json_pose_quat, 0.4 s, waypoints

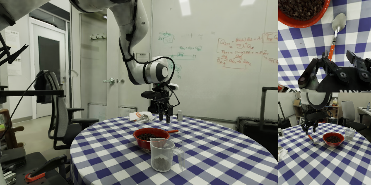R 719 28 72, 11 -6 -99, 37 93 -2, 60. Camera 30 -375 298, 76 65 -9, 65 -76 2
{"arm": {"position": [0.719, 0.028, 0.072], "rotation": [0.062, 0.188, 0.980, -0.020], "gripper": 0.060}}

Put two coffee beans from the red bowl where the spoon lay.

{"arm": {"position": [0.603, 0.020, 0.084], "rotation": [0.001, 0.000, 1.000, 0.000], "gripper": 0.059}}
